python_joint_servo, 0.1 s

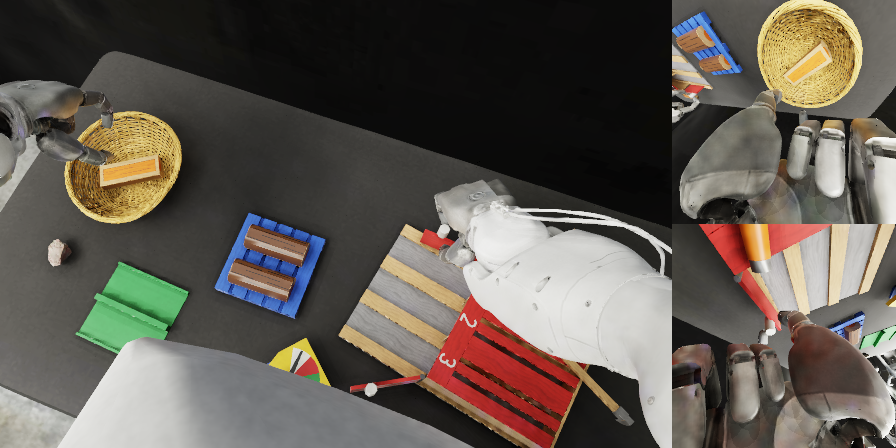R joints 113 -6 -70 77 -53 -20 -10, 513 -71 77, 0 0 -100, -97 -22 0, 30, tips -45 -77 195, -43 -117 194, -21 -78 98, -2 -81 93, 17 -87 81. L joints 39 -74 42 85 -91 12 -11, 462 441 137, 7 -23 -97, 86 51 -6, 46, tips -49 72 198, -47 126 196, -19 78 100, 0 81 94, 19 84 83. Camera 197 -11 842, 34 12 -93, 34 -94 0
right.servo_j([1.968, -0.104, -1.217, 1.351, -0.930, -0.341, -0.179])
right.gripper.move(0.030)
right.move_thumb(-0.045, -0.077, 0.195)
right.move_index(-0.043, -0.117, 0.194)
right.move_middle(-0.021, -0.078, 0.098)
right.move_ring(-0.002, -0.081, 0.093)
right.move_little(0.017, -0.087, 0.081)
left.servo_j([0.676, -1.286, 0.729, 1.477, -1.590, 0.215, -0.200])
left.gripper.move(0.046)
left.move_thumb(-0.049, 0.072, 0.198)
left.move_index(-0.047, 0.126, 0.196)
left.move_middle(-0.019, 0.078, 0.100)
left.move_ring(0.000, 0.081, 0.094)
left.move_little(0.019, 0.084, 0.083)

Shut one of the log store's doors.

right.servo_j([1.970, -0.146, -1.192, 1.380, -1.043, -0.341, -0.145])
left.gripper.move(0.048)
left.move_thumb(-0.049, 0.073, 0.197)
